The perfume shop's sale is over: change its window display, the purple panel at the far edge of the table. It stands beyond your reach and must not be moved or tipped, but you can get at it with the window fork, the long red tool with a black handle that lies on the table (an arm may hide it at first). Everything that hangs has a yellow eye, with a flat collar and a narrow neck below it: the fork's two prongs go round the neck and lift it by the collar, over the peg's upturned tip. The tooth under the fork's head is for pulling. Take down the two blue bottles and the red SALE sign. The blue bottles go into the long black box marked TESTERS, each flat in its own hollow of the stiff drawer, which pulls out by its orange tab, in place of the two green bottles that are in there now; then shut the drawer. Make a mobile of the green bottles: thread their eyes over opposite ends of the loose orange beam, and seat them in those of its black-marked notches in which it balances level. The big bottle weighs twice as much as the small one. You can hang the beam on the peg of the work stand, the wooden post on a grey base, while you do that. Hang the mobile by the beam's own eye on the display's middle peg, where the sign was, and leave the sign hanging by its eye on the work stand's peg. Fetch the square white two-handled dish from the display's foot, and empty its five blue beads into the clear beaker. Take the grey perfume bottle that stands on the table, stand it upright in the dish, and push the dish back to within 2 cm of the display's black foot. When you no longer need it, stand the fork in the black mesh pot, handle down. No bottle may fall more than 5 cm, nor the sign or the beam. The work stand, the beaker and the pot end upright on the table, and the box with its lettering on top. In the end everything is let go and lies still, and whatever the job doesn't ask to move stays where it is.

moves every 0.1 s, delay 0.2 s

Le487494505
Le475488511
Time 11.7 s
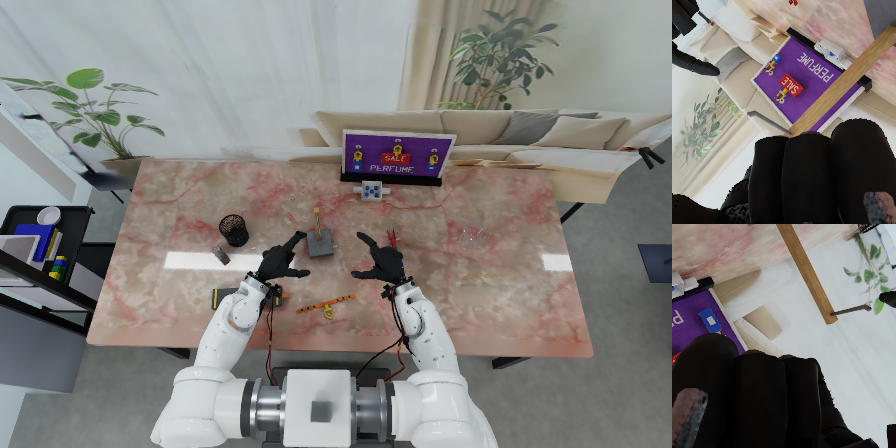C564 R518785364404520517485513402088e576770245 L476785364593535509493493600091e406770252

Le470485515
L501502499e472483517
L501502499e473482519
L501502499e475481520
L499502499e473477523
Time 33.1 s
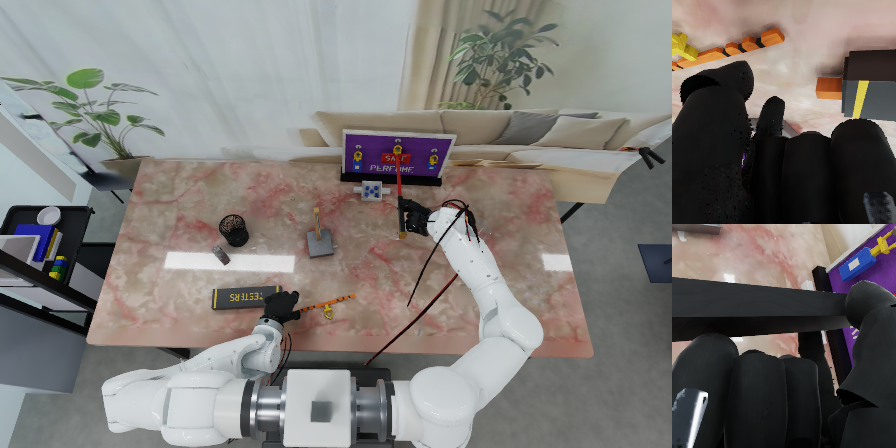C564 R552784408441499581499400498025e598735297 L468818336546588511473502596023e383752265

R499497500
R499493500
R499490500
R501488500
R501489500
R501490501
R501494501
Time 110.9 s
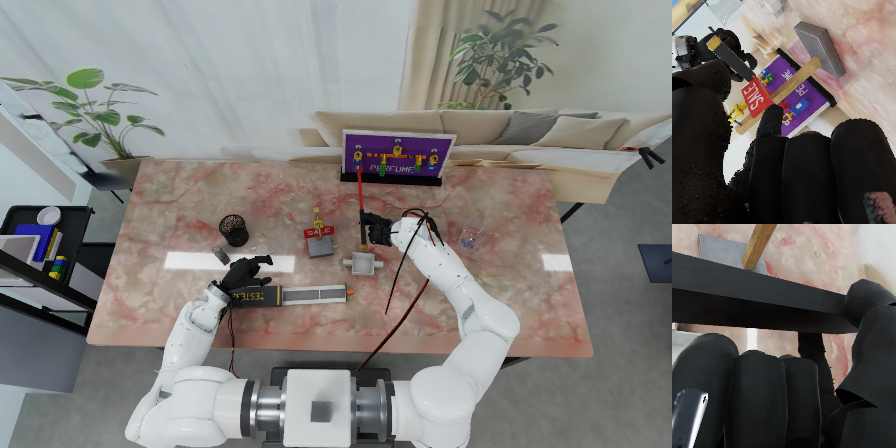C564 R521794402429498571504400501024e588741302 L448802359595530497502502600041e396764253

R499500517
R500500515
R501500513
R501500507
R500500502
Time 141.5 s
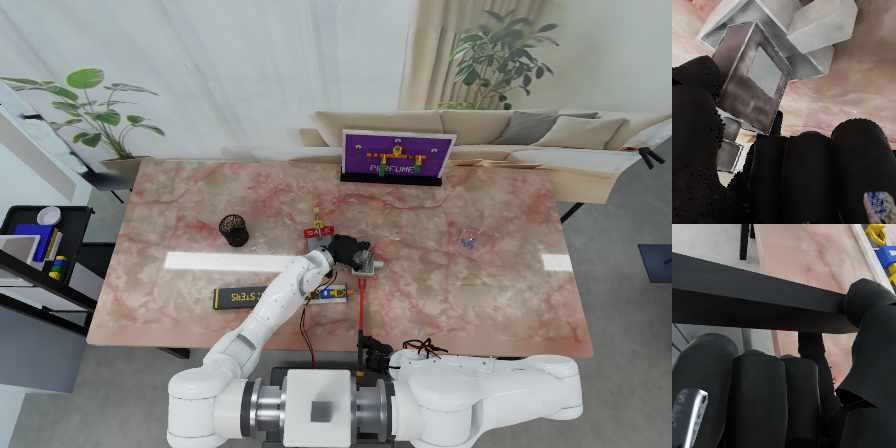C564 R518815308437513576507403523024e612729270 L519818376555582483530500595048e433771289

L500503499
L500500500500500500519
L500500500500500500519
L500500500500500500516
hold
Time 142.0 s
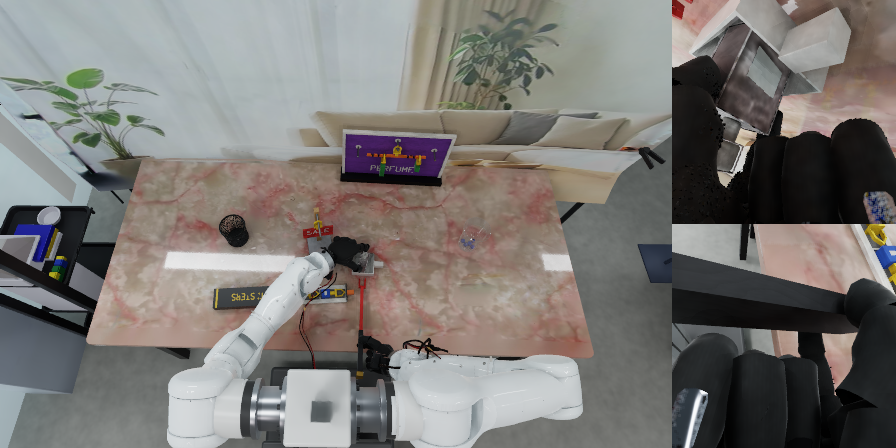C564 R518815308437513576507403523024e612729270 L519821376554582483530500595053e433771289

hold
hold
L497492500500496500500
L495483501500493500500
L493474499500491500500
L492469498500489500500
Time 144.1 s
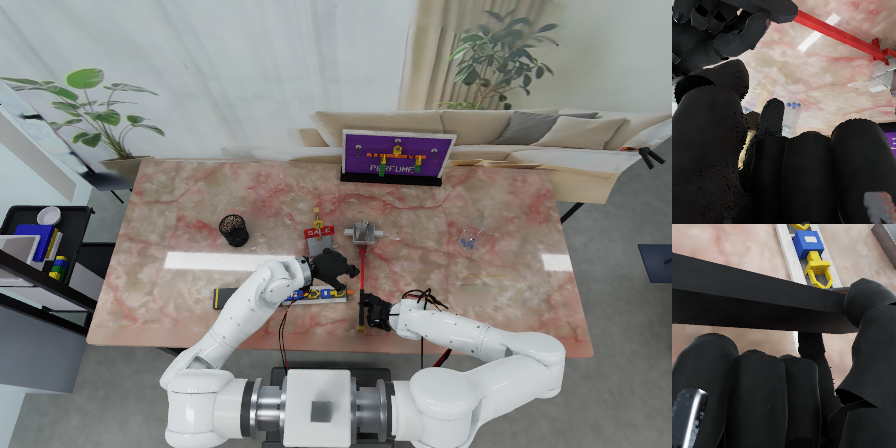C564 R520815343436514576507403524024e607733282 L508786346546583467558499581027e409769278

R503498547 L498502500
R504498547 L499501500
R504497546
R504497545
R503497544
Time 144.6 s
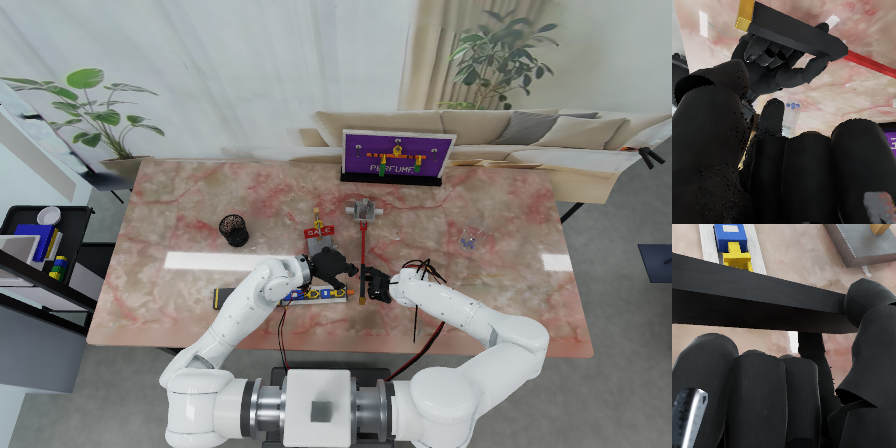C564 R522815364436514575507403524024e601735291 L507786347546583467559500581027e408769279

R503498537
R503498531
R503498521
R502498515
R501498508
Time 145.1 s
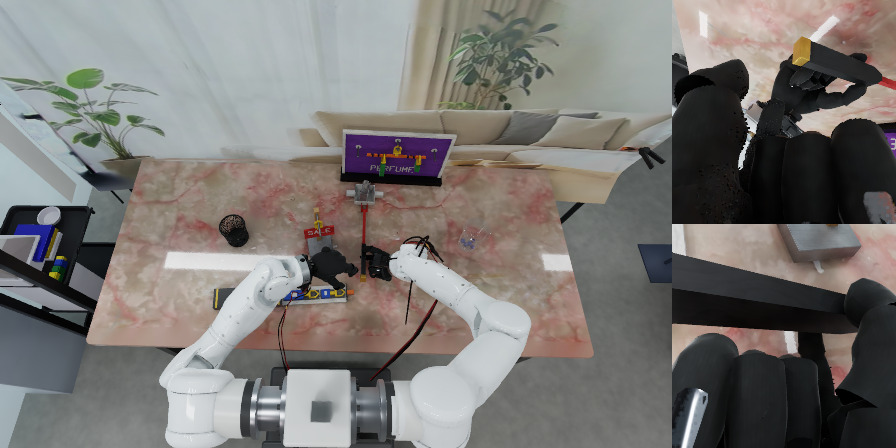C564 R523815381436514576507403523023e594737299 L507786347545583467559500581027e408769279

R501498504
R501498502
R501498502
R501498502
R501498502
R501499502
hold
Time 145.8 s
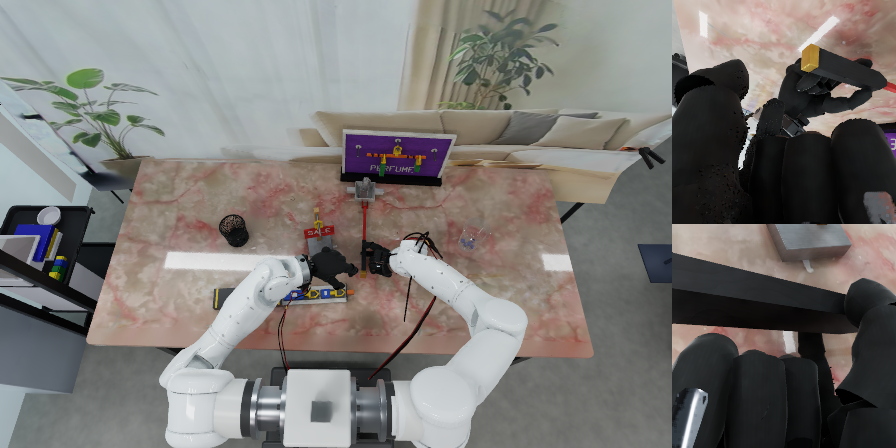C564 R523815384436514576507403523023e593737301 L507786347545583467559500581027e408769279

hold
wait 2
R499497492
R499495483
R502493469501497501490
R505492459501495501490
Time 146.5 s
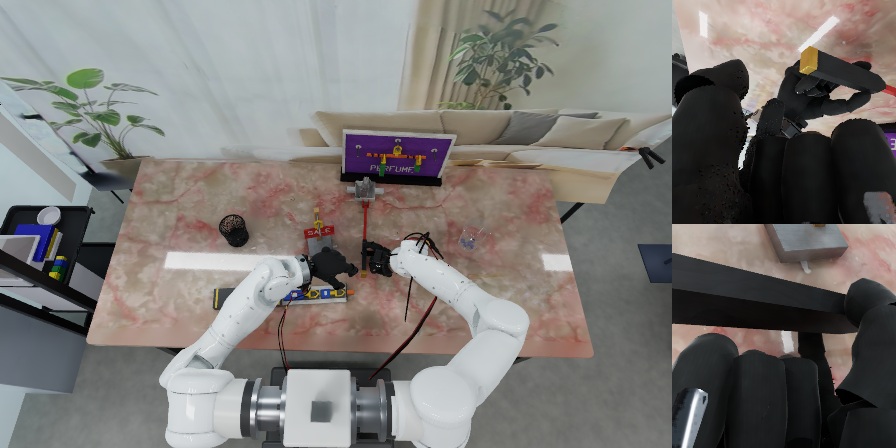C564 R523813383437513576507403522023e595736299 L507786347545583467559500581027e408769279

R518491455504486503490
R529489454508477505490
R540492457508477504490
R538492458507476504490
R534493462508475504490
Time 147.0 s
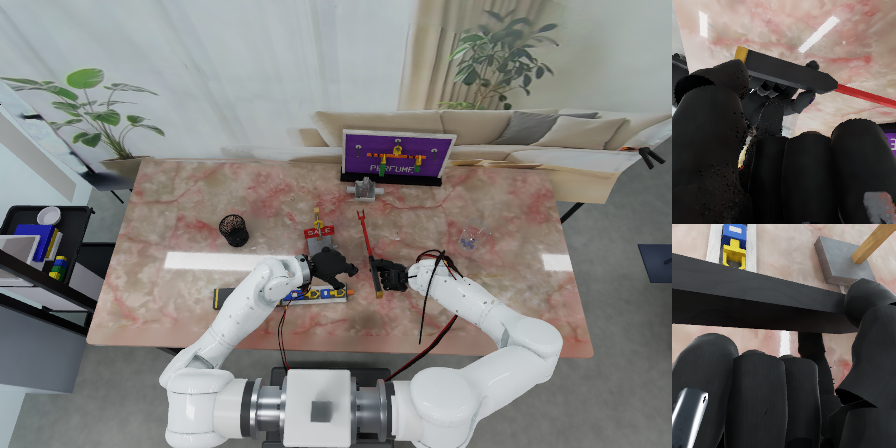C564 R531807364419502559507401513023e606729287 L507786347545583467559500581027e408769279

R533494469509476504490
R528495474509476504490 L508500502
R525496477509476504490 L517500503
R521497482508479504490 L539499506
R517499485507481504490 L554499509
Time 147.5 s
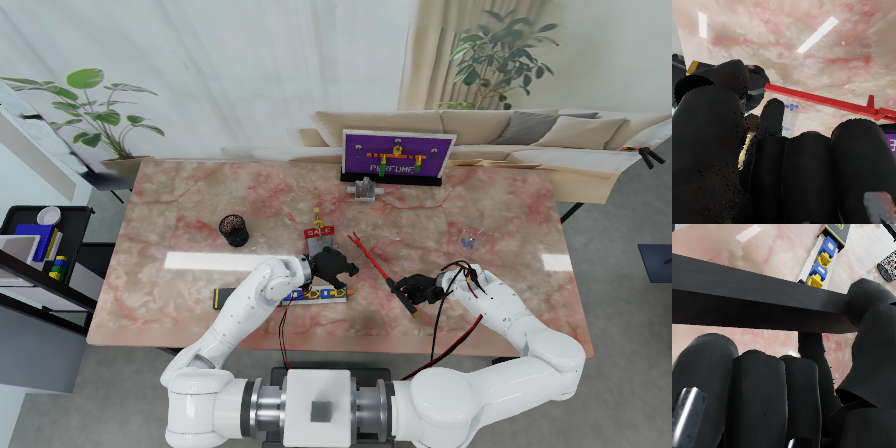C564 R546802345402488513512401500023e612723280 L509786347545583467558501581027e411769280

R511500489505487503490 L554498508
R507501494502492501490 L546498507
R503501496501496500490 L531498506
L521497503
L510499502
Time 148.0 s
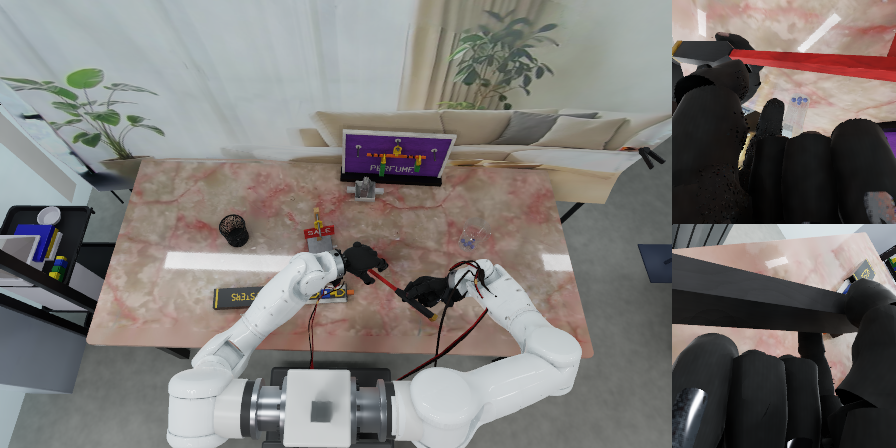C564 R553801339402483486518402494023e611723281 L530787351545583467558501581027e426771288

L505498500
hold
L501498500
L501498500
L501498500
L501499500
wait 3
L504507498501500500500
L507515496502500499500
L508523493
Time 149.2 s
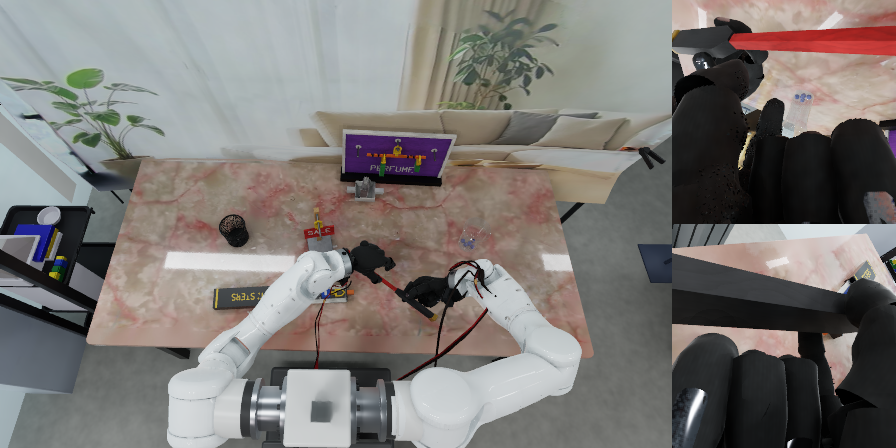C564 R553802339402483486518402494023e611723282 L534786351545583468558500581027e430771289

L507528493
L505523495
L503518496
L502509498
L501504498
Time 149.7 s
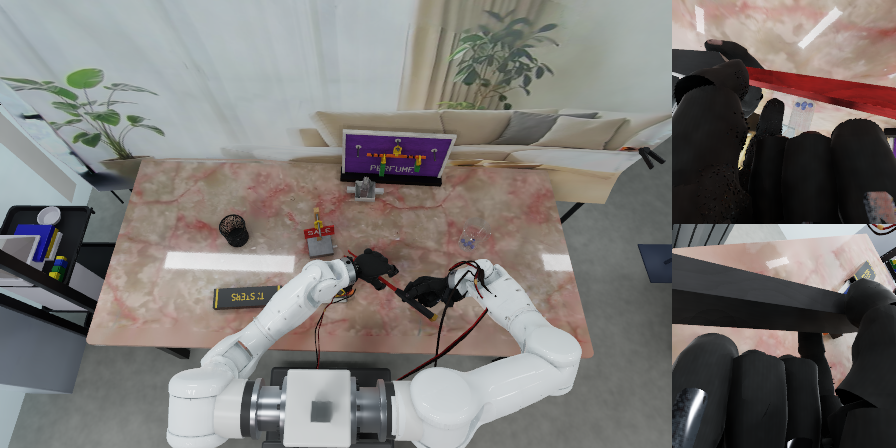C564 R553802339402483486518402494023e611723282 L538796349546583469558498581027e431772287

L500501499500500500472
L500501500500499501472
hold
hold
hold
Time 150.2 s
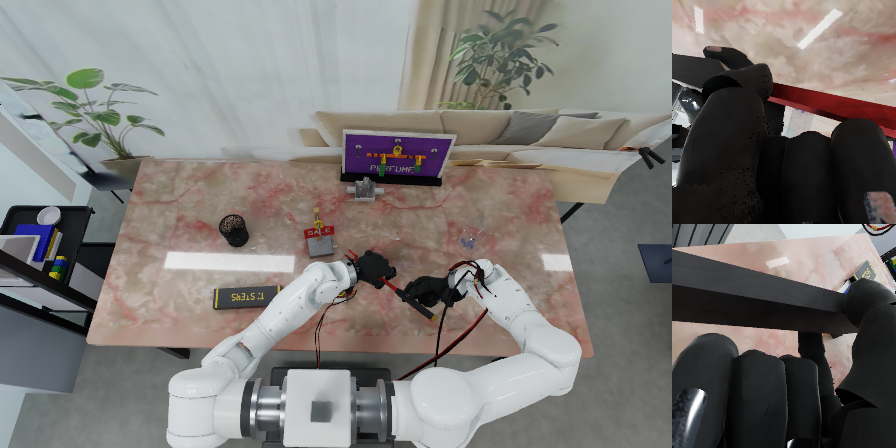C564 R553802339402484486517402494023e611723282 L538797349546583469558498581007e431772286

hold
R500500500500500500530
R500499500500500500530
R507500506500500500521
R514501512
R519502520502500499500
R522502523504500499500
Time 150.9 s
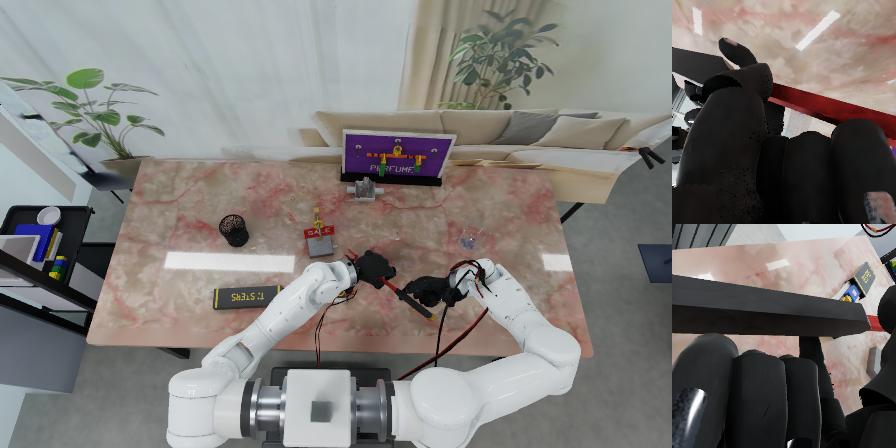C564 R554802340403483485518402494047e611724282 L538798349546584469558499582007e431772286

R511504520513499496500 L492497500501500501496
R499506514520498493500 L485494501501499502496
R487504507524496493500 L467486504502496506497
R482505504527496492500 L454478506503494509497
R478506501527496492500 L446473508504494510497
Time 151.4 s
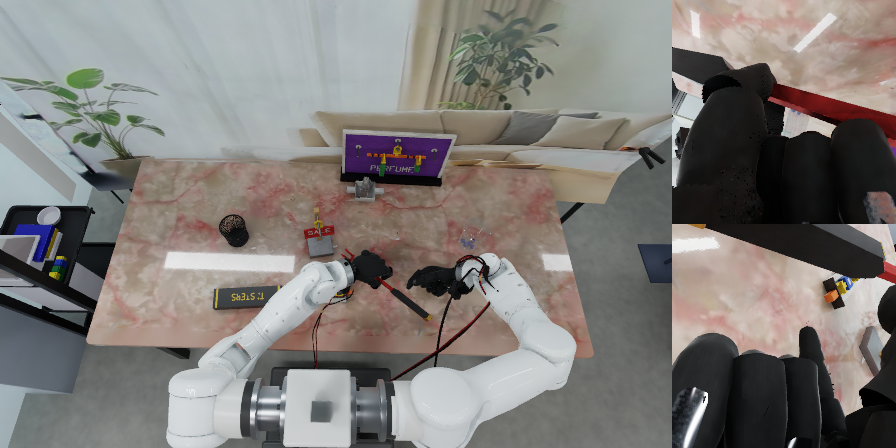C564 R559805348402495480511404474047e610724284 L533796349543585470557500582007e428772286

R476507499526495493500 L444472507504494510497
R473510499526495493500 L442472508504493511497
R470511499526495493500 L442471508504493511497
R466513498526495493460 L443470508505494510497
R463514499526495493460 L442471508505494511497
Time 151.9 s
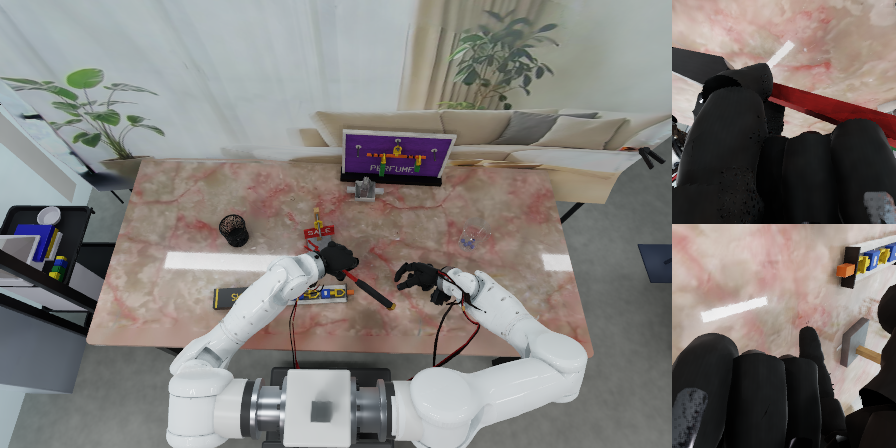C564 R549809351405523477500429430047e612723278 L506785353528593478546506588007e412768285

R459516498526495493478 L442472509505493511497
R458517498526496493495 L442471509505493511497
R459518497523496493500 L442472509505493511497
R461519497521496493500 L442472510505493511497
R467520497514497496500 L442475513504493511497
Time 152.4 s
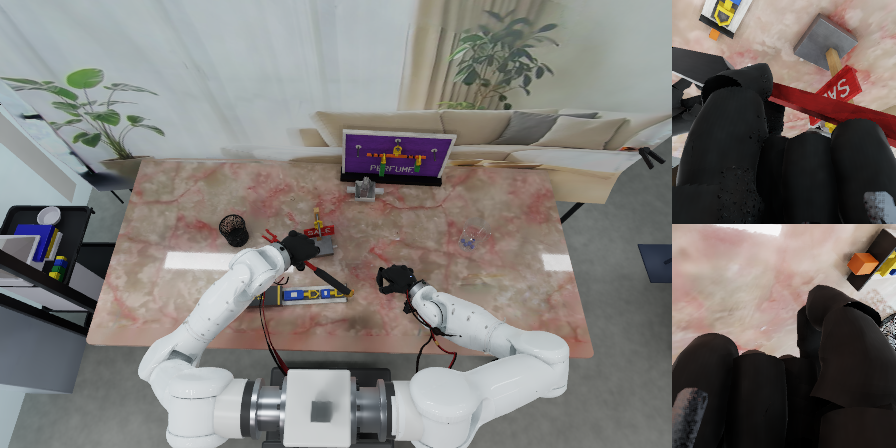C564 R531816353413548488498472404000e608731282 L476772356511599487535508593007e397759284

R472523496506498499500 L443478516504493512497
R482518498 L444481519504493512497
R488513499 L444484522504493511497
R495506500 L444487526504493511497
R498502500 L445490528503493511497
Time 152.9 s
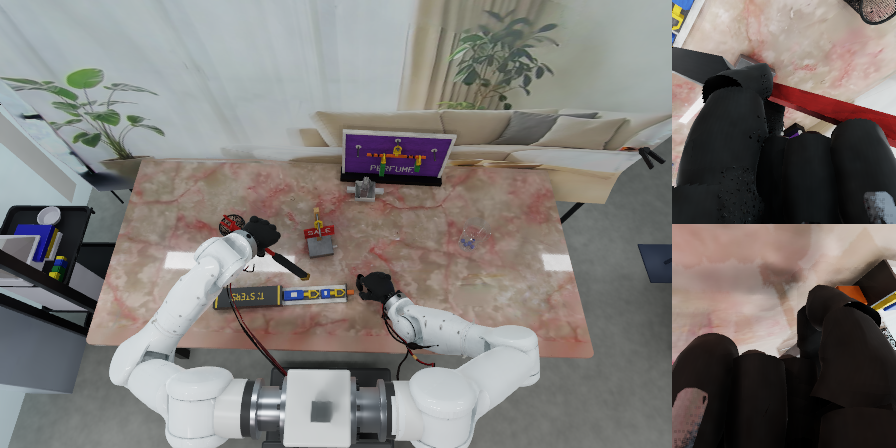C564 R517825352416554493501489401000e600741287 L448761364492600494522508597007e386749284

L447493532503493510497
L447496535503493510497
L449499538503494510497
L450501539503494510497
L452502539503494509497
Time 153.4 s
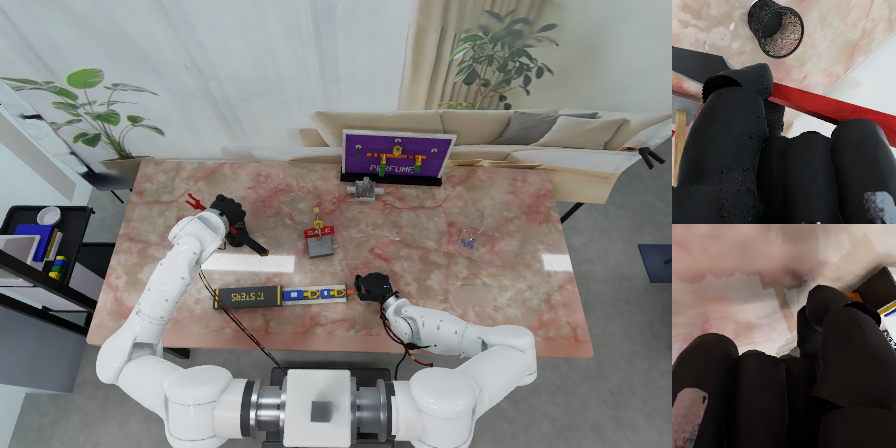C564 R516826352416554493501489401000e599742288 L422758380474597498510505599007e382743286

L454502539503494509497
L461502533502495507497
L469501526501496506497
L479500518501497504497
L488500512501498502497
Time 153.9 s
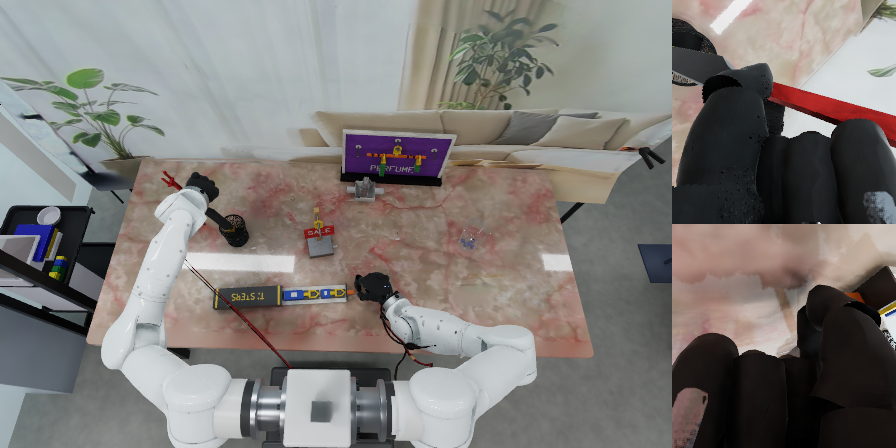C564 R516826352416554494501489401000e599743288 L400759399459591500500501600007e385740293

L495499505
L498499502
hold
hold
hold
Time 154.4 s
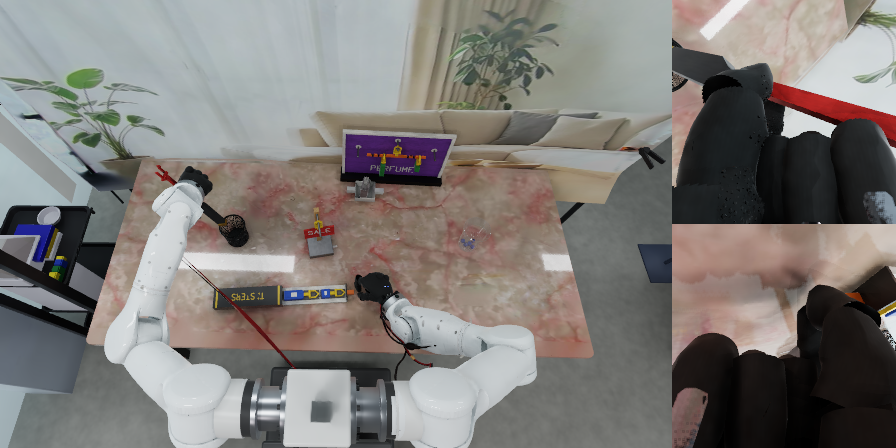C564 R516826352416554494501489401000e599743288 L395759403456590499498500600007e386740295

hold
L503506500500499498497
L505514500499497495497
L507526500499497495497
L507534500499498497497
L508539499
L508540499
L507538499
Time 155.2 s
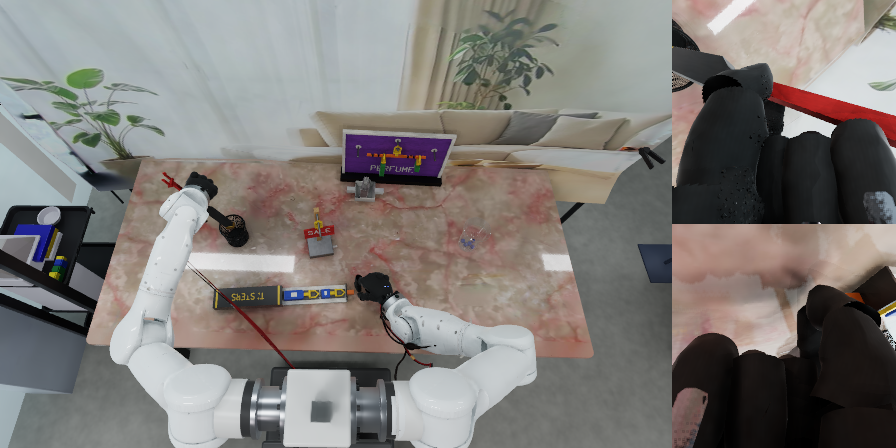C564 R516826352416554494501489401000e599743288 L398770403461592498495500600007e388743295

L507536498
L505526498
L503517498
L501507500
L500503500
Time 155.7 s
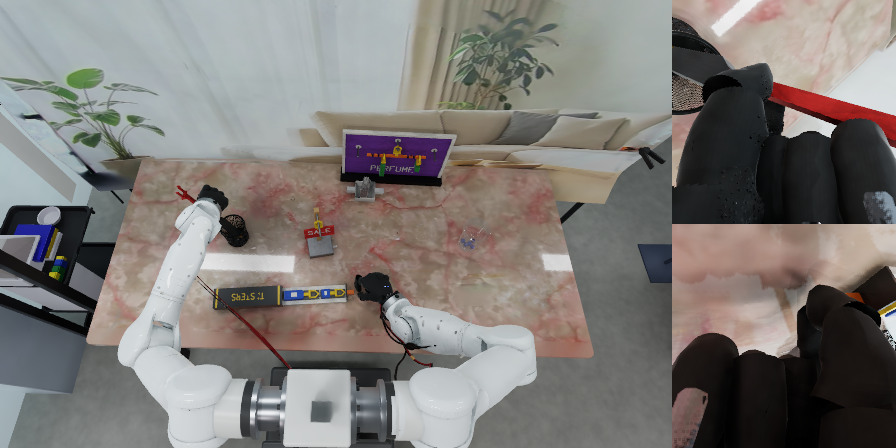C564 R516826352416554494501489401000e599743288 L401785403462592497495501600007e390748293

L500501500500500500527
L500500500500500500527
L500500500500500500515
hold
hold
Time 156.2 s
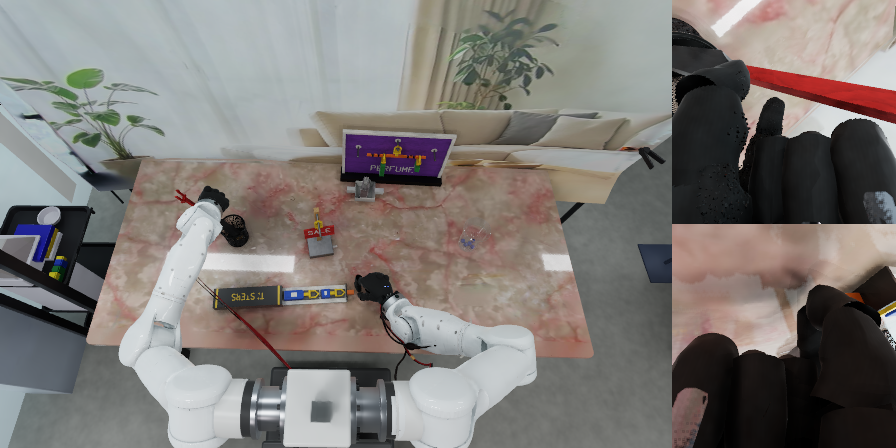C564 R516826352416554494501489401000e599743288 L401786403462592497495501600026e391748293

hold
L506495500
L513489501
L524482500
L529479499501500498500
L528484480501501493500
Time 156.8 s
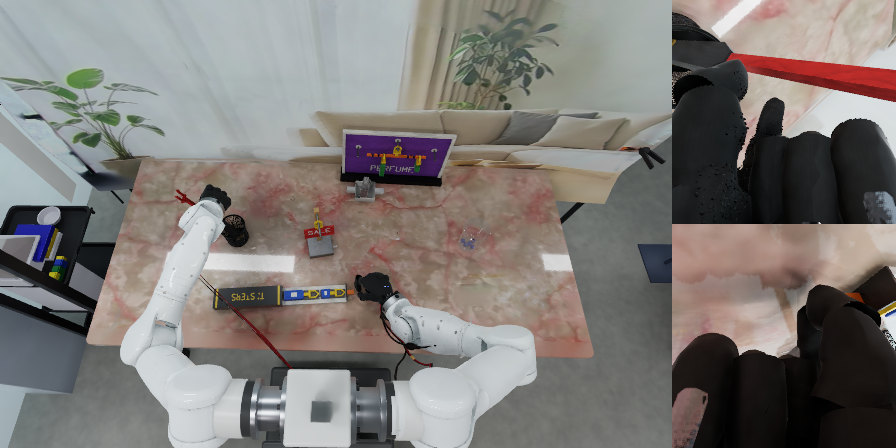C564 R516826352416554494501489401000e599743288 L404784403461592496494502600027e391748293

L524491461501501490500
L517499447501500488500
L518503441501500485500
L513513441501500483500
L510521444502501481500
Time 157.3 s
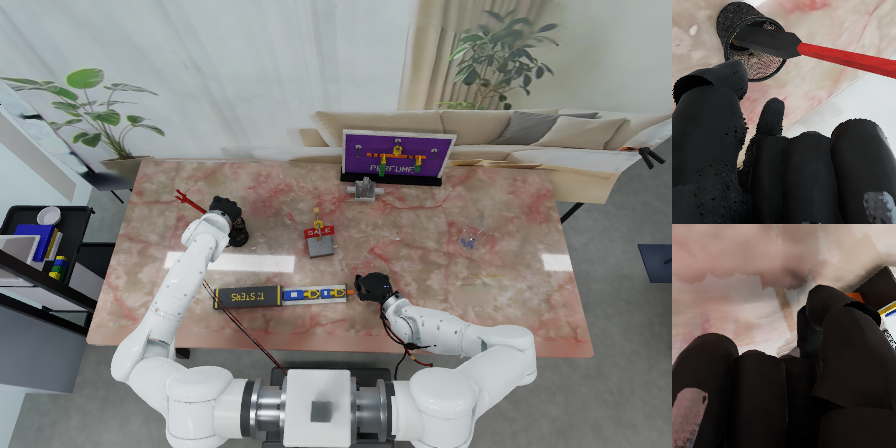C564 R516826352416554494501489401000e599743288 L417778387479598498494501600027e386749282

L503535447501500479479
L499544450500500477479
L495553452499499475495
L493558454499498473500
L492558458499498475500
